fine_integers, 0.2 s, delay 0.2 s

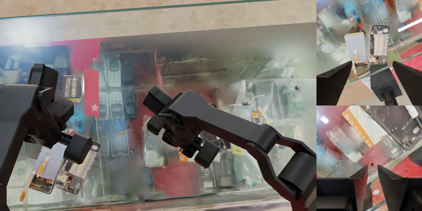R 279 -39 27, -1 -2 -100, -66 -75 2, 18. L 274 265 126, -3 1 -100, -47 -88 1, 78. Camera -6 49 920, 42 -4 -91, -9 -100 0
27941,-3894,2701,29234,-10923,-34,1830,27409,26505,12613,30450,-7640,-503,7830

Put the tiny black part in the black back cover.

27947,-3893,1911,29263,-10906,-49,1934,27425,26514,12600,30468,-7615,-511,7758
